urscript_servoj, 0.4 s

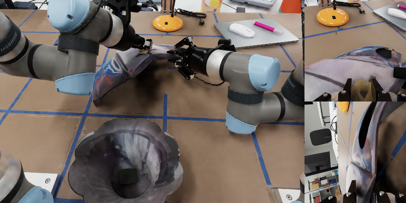R joints 99 -45 134 -245 -57 84, 507 -15 87, 67 66 -34, -33 -15 -93, 22. L joints -100 -110 -138 26 72 6, 510 73 116, 65 -41 -64, -45 -89 11, 30. Camera -68 11 481, 68 5 -73, 6 -100 -1
servoj([1.7238, -0.7924, 2.3374, -4.2846, -0.9901, 1.4663]) # right
rq_move(191) # right
servoj([-1.7398, -1.9284, -2.4070, 0.4527, 1.2583, 0.1065]) # left
rq_move(167) # left

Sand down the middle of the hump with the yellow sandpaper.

rq_move(254) # right
servoj([-1.7910, -1.9281, -2.4278, 0.5006, 1.3158, 0.1056]) # left
rq_move(255) # left
